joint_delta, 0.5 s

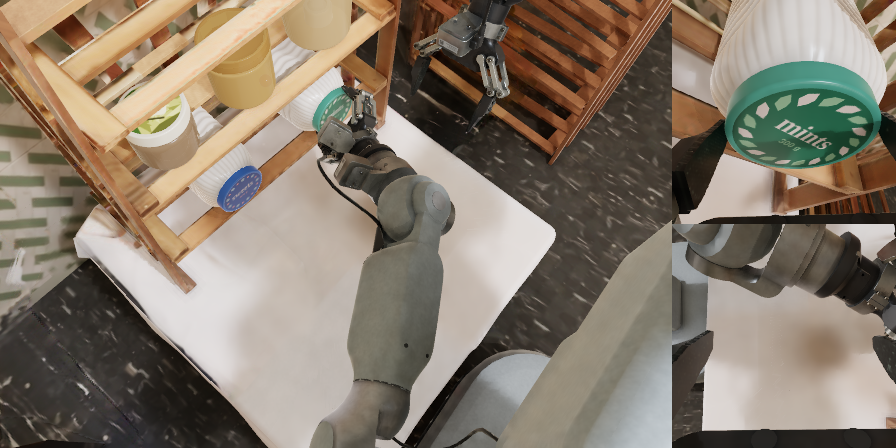R joints -4 11 -30 102 32 -24 -80, 372 -246 366, -5 54 -84, 99 -6 -10, 100. L joints 35 -91 36 -76 -74 -15 -39, 563 -235 216, 82 -41 -40, -3 -73 69, 88. Camera 179 222 1057, 26 -32 -91, -77 -63 0

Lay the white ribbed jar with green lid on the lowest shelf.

R500500500500500500500501 L476503529529467475517459
